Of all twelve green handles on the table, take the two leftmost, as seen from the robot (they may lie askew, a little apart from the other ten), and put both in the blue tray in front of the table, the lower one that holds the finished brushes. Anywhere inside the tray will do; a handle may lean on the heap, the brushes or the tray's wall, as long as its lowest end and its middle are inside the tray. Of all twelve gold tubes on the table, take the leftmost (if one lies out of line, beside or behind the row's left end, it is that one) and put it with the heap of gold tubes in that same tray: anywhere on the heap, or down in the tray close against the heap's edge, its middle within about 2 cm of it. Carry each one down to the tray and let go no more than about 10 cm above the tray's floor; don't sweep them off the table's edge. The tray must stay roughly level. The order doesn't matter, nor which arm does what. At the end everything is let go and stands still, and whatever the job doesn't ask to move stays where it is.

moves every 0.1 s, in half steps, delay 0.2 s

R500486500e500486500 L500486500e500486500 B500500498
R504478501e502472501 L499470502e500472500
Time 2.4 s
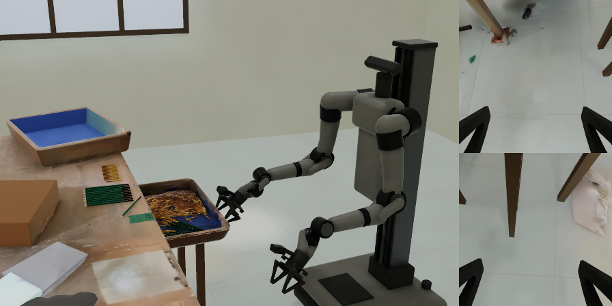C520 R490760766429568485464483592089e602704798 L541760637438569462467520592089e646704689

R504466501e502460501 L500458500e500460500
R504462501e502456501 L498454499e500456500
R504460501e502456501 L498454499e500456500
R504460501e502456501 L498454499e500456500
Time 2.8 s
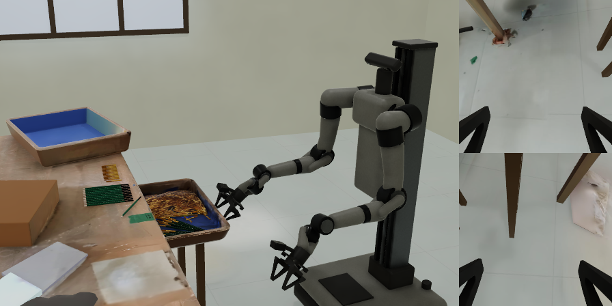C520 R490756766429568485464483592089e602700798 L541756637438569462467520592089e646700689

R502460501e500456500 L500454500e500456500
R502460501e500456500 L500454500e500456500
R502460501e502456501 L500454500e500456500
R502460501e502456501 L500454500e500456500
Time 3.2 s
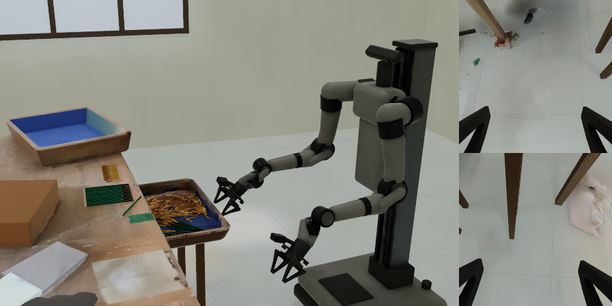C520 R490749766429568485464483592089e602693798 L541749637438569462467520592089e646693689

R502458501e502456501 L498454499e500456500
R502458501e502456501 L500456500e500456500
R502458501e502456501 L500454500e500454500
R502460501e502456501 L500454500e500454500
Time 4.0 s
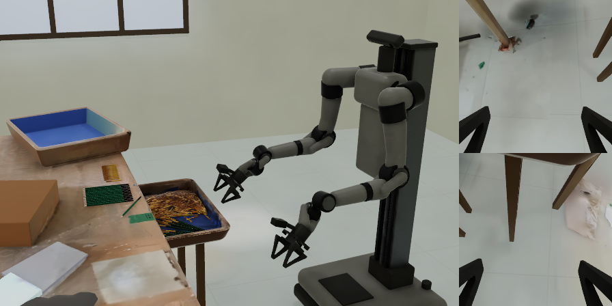C520 R490735766429568485464483592089e602679798 L541735637438569462467520592089e646679689

R502460501e502456501 L500454500e500456500
R502458501e502456501 L500454500e500456500
R502458501e502456501 L500456500e500456500
R502458501e502456501 L500456500e500456500
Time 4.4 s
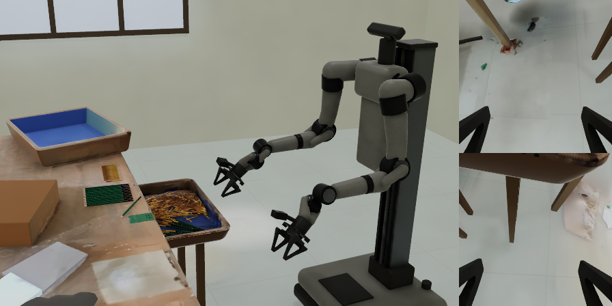C520 R490728766429568485464483592089e602672798 L541728637438569462467520592089e646672689

R502458501e502456501 L500454500e500456500
R502458501e500456500 L498454499e500454500
R502458501e502456501 L500454500e500454500
R502458501e502456501 L498454499e500456500
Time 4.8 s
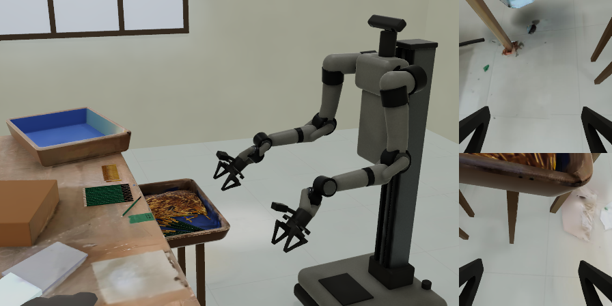C520 R490721766429568485464483592089e602665798 L541721637438569462467520592089e646665689

R502458501e500456500 L500454500e500456500
R502458501e500456500 L500454500e500456500
R502458501e500456500 L500454500e500456500
R500458500e500456500 L500454500e500456500
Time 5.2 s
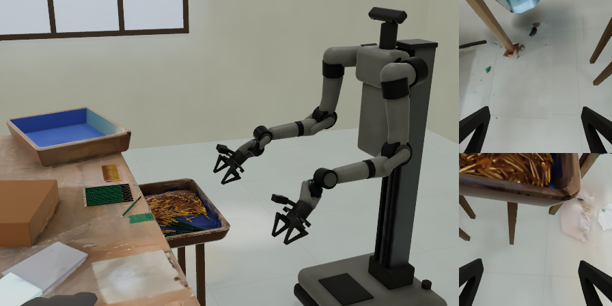C520 R490714766429568485464483592089e602658798 L541714637438569462467520592089e646658689

R500458500e500456500 L500454500e500456500
R502456501e500456500 L500456500e500456500
R502458501e502456501 L500456500e500456500
R502458501e500456500 L498454499e500456500
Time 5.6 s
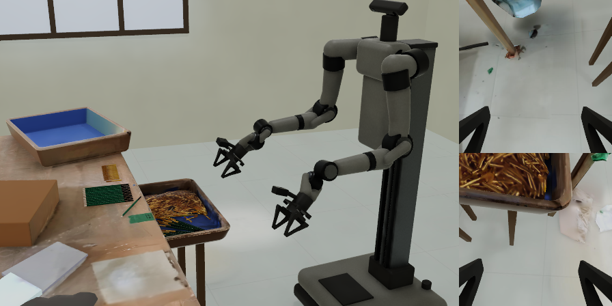C520 R490707766429568485464483592089e602651798 L541707637438569462467520592089e646651689

R501458503e500456500 L498454499e500456500
R502458501e500456500 L500454500e500456500
R501458503e500456500 L500454500e500456500
R499456502e500456500 L500454500e500456500
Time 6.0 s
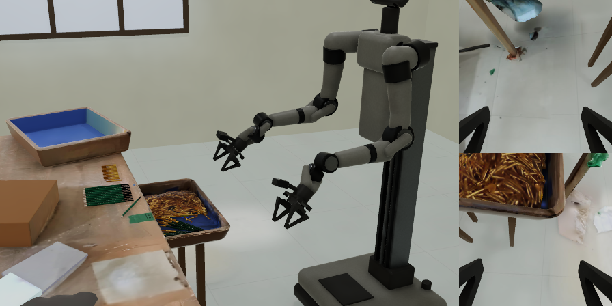C520 R490700766429568485464483592089e602644798 L541700637438569462467520592089e646644689

R500456500e500456500 L498454499e500456500
R499456502e500456500 L500454500e500454500
R502472501e500470500 L500468500e501468498
R502486501e500484500 L500482500e500482500
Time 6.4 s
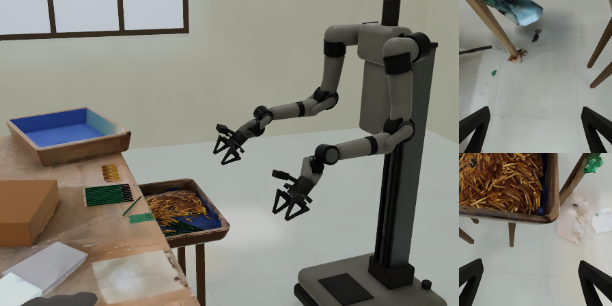C520 R490693766429568485464483592089e602637798 L541693637438569462467520592089e646637689

R502496501e500494500 L498492499e500494500
Re500498500 L498496499e500498500
Re500498500 Le500498500
hold
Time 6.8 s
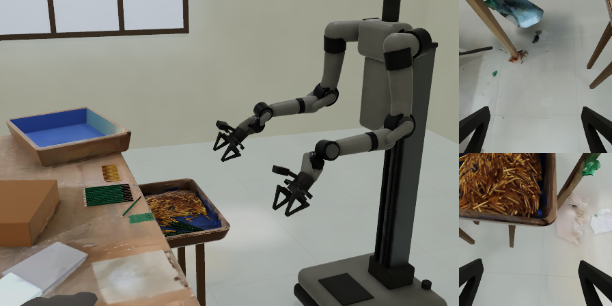C520 R490690766429568485464483592089e602634798 L541690637438568462467520592089e645634689

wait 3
R510488485499500497494 L493488519503500497493
R519476469498502495494 L486478535507500494493
R531468450497502492482 L471462555509502495482
R536466443496502490486 L461454564510502496486
R539468440494502489493 L463456565511502494493
R538466444496502490487e522512451 L467456562511502494487
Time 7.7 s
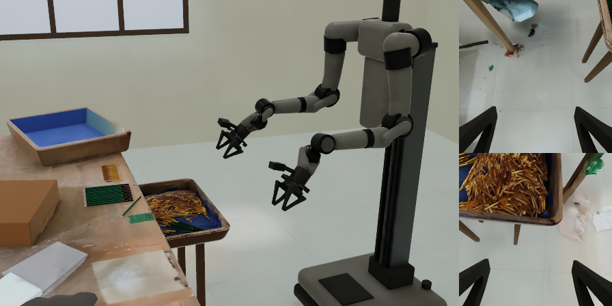C520 R494685760431571485464484592072e603635796 L540687644442573465468518593071e643634690

R538466442496502490487e523510442 L466456564513502494487e461496532
R540468438492502488493 L466456564513502494493e459496537
R539466440494502489487 L464456568513502494487
R536464448497504492487 L465454566510502496487
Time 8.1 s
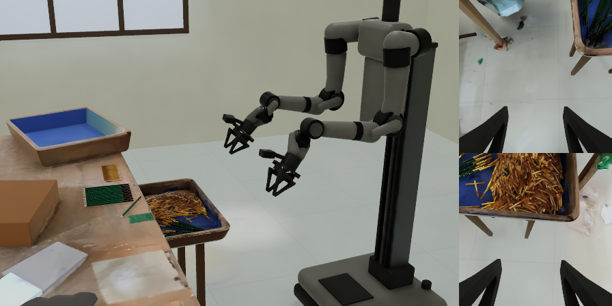C520 R501679749436575484464489593055e606637788 L534681656446579472469513594053e636633694

R536464443495504491492e517498440 L466454564510502496492
R534466447496504490487e517496436 L468456558509502495486
R533470451493502491487 L472462553509502495486
R526472457494500493493 L477470547509502495493
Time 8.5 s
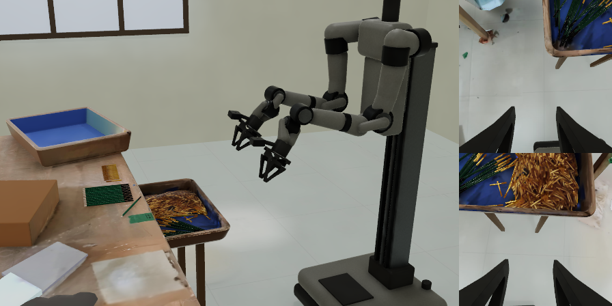C520 R508672739440579484465493593038e608637780 L529674668450584479471507595036e628631700

R522480472499502493500 L483478538507502494500
R517484479500502496500e512492460 L486482531506502496500e474488526
R513484479497502497494e516492461 L487482527505502498494e481490527
R514490480496502494494 L490484526505500498494
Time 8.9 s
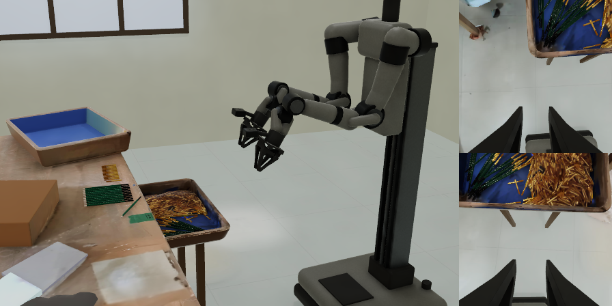C520 R513667731444581482465496594027e610636772 L525669675453587483472504596025e622628703

R513492484 L494488521
R510492487 L493490517503500499500
R510492491499502497500 L494490515503502499500
R510492491 L494490515
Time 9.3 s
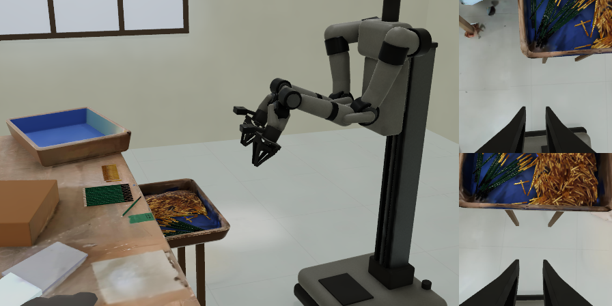C520 R515665727445582481465499594022e611635767 L523667679454588486472501596019e619627707

R507492492 L494490515503502499500
R507496494e508494480 L495492513
R504498500e507494483 L498494506
R506500496 L498496506
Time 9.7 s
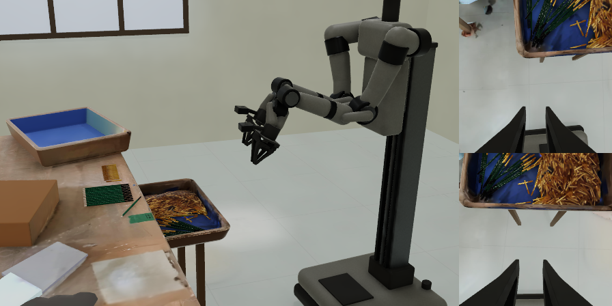C520 R516664726445582481466498594022e612635765 L522665681454588487473500596019e618626707

R503498497 L500498504
R503498497 L500498504
R503498497 L499496504
R503498497 L499496504
R503498497 L500498504
R503498497 L500496504
L499496504
L499496504
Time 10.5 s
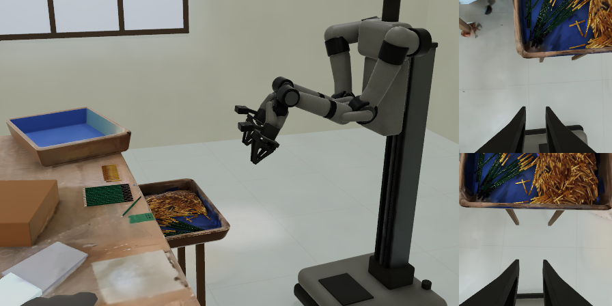C520 R516664726446582482466498594022e613635764 L522665682454588487473500596019e618626707

L499496504
L499496504
L499498504
L500498504
L501498503
L499496502
L499496502
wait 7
B505500500
B510501500
B515502500
B518502500
B519503500
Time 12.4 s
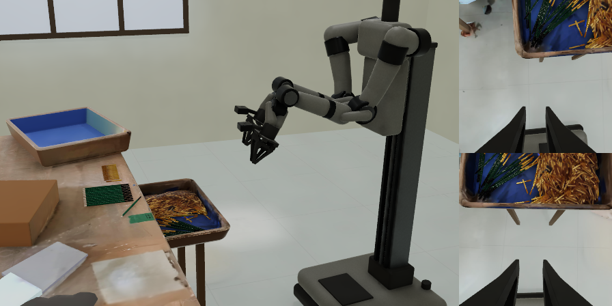C520 R515664726446582482466499594022e612635763 L521665682455588487473500596019e617626707

B519503500
B519503500
B519503500
B519503500
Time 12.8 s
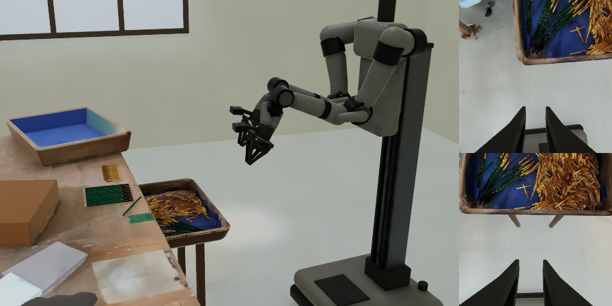C520 R511664724446582482466499594022e608635761 L517665679455588487473500596019e612626705

B520503500
B520503500
B520503500
B519503500
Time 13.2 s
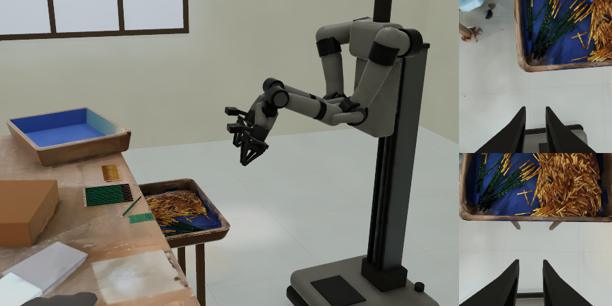C520 R507664721446582482466499594022e603635759 L512665677455588487473500596019e608626703

B519503500
B519503500
B519503500
B519503500
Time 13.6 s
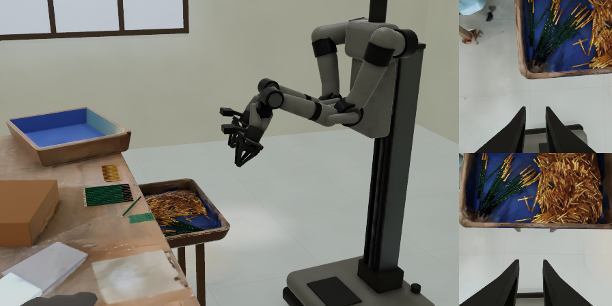C520 R502664719446582482466499594022e599635757 L508665675455588487473500596019e604626700

B519503500
B519503500
B519503500
B519503500
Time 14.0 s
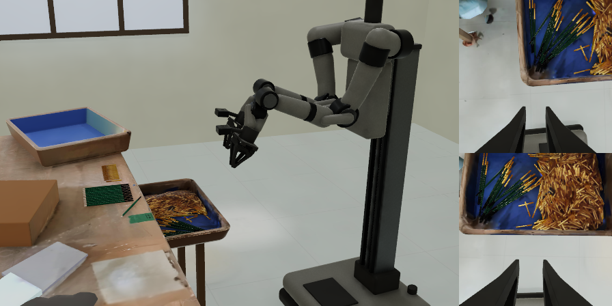C520 R498664717446582482466499594022e594635754 L503665673455588487473500596019e599626698

B519503500
B519503500
B519503500
B519504500
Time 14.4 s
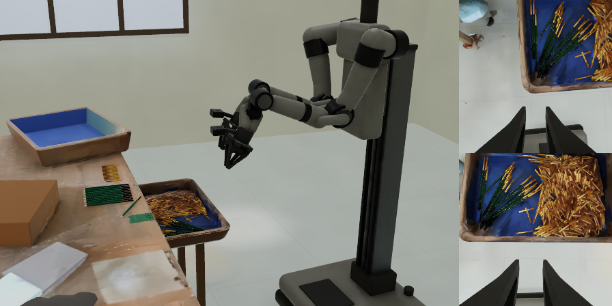C520 R493664714446582482466499594022e590635752 L499665670455588487473500596019e595626696

B519504500
B520503500
B520503500
B520503500
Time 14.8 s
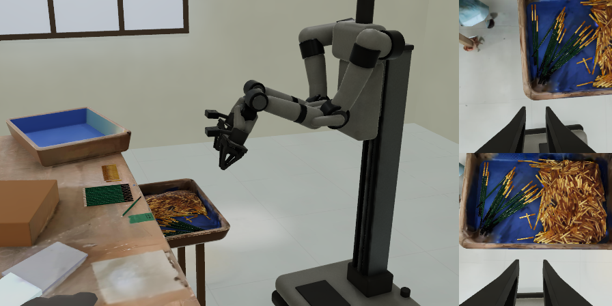C520 R489664712446582482466499594022e585635750 L495665668455588487473500596019e590626694

B519503500
B519503500
B519503500
B519503500
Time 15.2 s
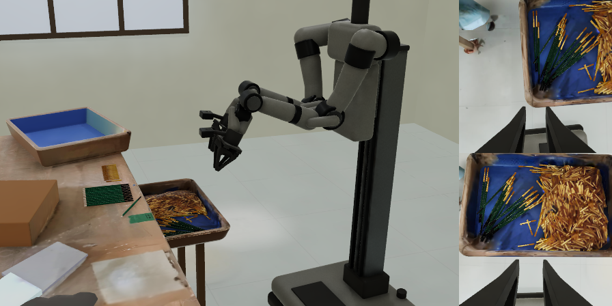C520 R484664710446582482466499594022e581635747 L490665666455588487473500596019e586626691

B519503500
B519503500
B519503500
B519503500
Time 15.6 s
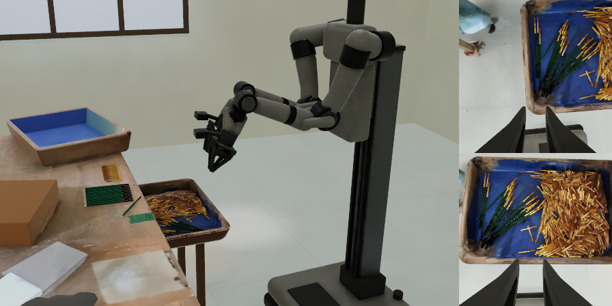C520 R480664707446582482466499594022e577635745 L486665663455588487473500596019e581626689

B519503500
B519503500
B519503500
B519504500
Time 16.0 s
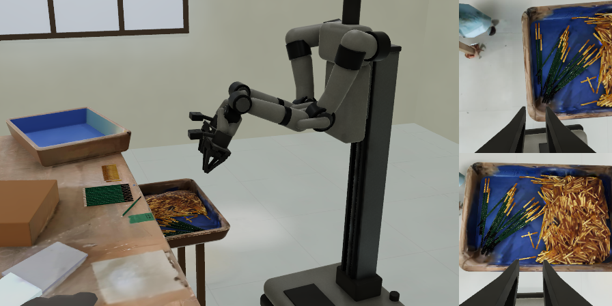C520 R476664705446582482466499594022e572635743 L481665661455588487473500596019e577626687

B520504500
B520504500
B520503500
B519503500
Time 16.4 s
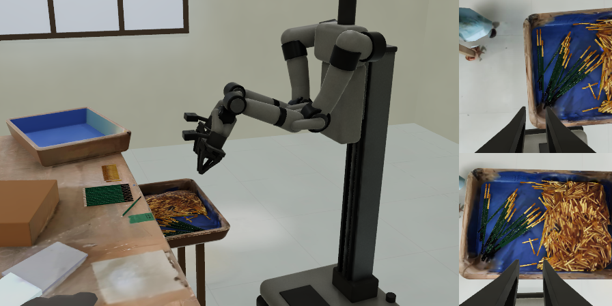C520 R471664703446582482466499594022e568635740 L477665659455588487473500596019e573626684

B519503500
B519503500
B519503500
B519503500
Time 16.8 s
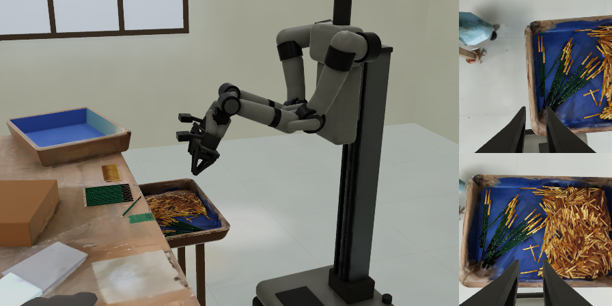C520 R467664700446582482466499594022e563635738 L473665656455588487473500596019e568626682

B519503500
B519503500
B519503500
B519503500
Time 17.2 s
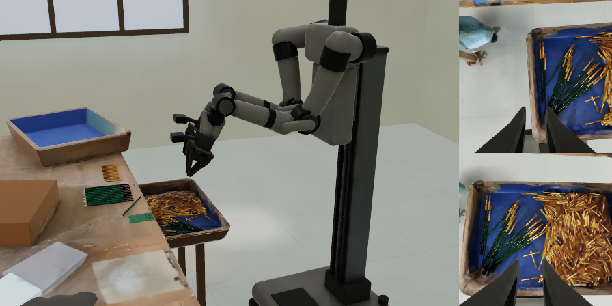C520 R462664698446582482466499594022e559635736 L468665654455588487473500596019e564626679

B519503500
B519503500
B519503500
B519503500
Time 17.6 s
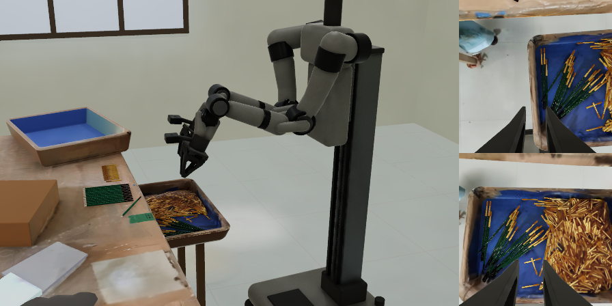C520 R458664696446582482466499594022e554635733 L464665652455588487473500596019e559626677

B520503500
B520503500
B520503500
B519503500
